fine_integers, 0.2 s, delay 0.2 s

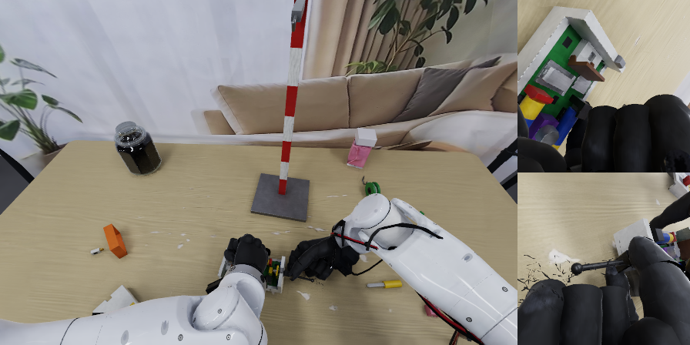R 358 -82 48, -34 94 -10, -18 4 98, 18, tips 13 -135 200, 20 -151 189, -4 -128 129, 4 -129 100, 23 -132 101. L 386 36 36, 4 26 -96, 98 -21 -1, 67, tips -41 112 201, -23 199 197, -21 139 96, -6 135 87, 10 128 81. Camera 161 -12 621, 68 1 -74, 0 -100 -1
35753,-8246,4842,5508,-21682,-20204,1802,1338,-13469,19961,2007,-15142,18891,-412,-12822,12860,436,-12860,10018,2343,-13178,10124,38562,3614,3640,-22904,-18567,-2977,6748,-4057,11174,20110,-2263,19926,19673,-2066,13856,9608,-591,13502,8685,1044,12775,8068

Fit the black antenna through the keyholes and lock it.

36102,-8530,5118,2843,-19908,-20268,0,1261,-13517,19974,1988,-15214,18945,-412,-12822,12860,436,-12860,10018,2342,-13178,10124,38802,3214,4468,-23055,-18590,-2998,2421,-4060,11172,20110,-2326,20000,19681,-2068,13858,9607,-593,13505,8683,1044,12775,8068
